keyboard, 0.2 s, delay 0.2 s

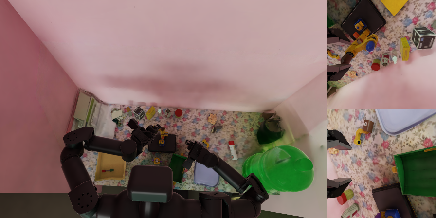R 201 1258 296, 5 91 42, -89 -15 43, 60. L -31 1147 358, 41 80 45, 51 -60 62, 41. Camera 1399, 0 92 40, 100 -1 0

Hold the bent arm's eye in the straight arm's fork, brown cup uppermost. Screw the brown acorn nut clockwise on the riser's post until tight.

R> d21 f9 s1 k4 e3 j1 L> d6 r4 w3 k3 j3
